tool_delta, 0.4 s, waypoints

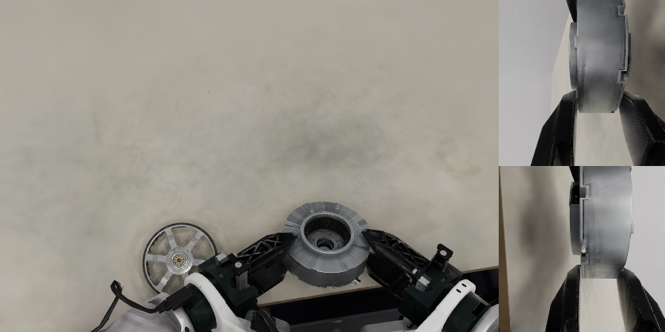R 127 628 203, -69 24 69, 2 -94 34, 29. L 39 625 198, 78 23 59, -2 94 -34, 29. Camera 692, 0 90 43, 100 0 0

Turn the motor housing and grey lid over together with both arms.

R493485504473487474471 L496518507526488527471
